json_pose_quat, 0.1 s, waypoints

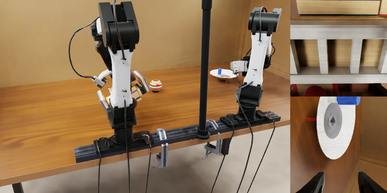R 330 -473 104, 88 -12 -46, 46 -8 89, 38. L 200 183 141, -9 -40 -91, 100 -4 -8, 63. Camera -722 420 517, 87 -30 -40, -33 -95 -1
{"right": {"position": [0.330, -0.473, 0.104], "rotation": [0.388, 0.650, 0.555, 0.344], "gripper": 0.038}, "left": {"position": [0.200, 0.183, 0.141], "rotation": [0.115, 0.700, 0.683, -0.176], "gripper": 0.063}}

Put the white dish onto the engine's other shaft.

{"right": {"position": [0.333, -0.462, 0.086], "rotation": [0.371, 0.651, 0.574, 0.331], "gripper": 0.037}, "left": {"rotation": [0.115, 0.700, 0.683, -0.174], "gripper": 0.023}}
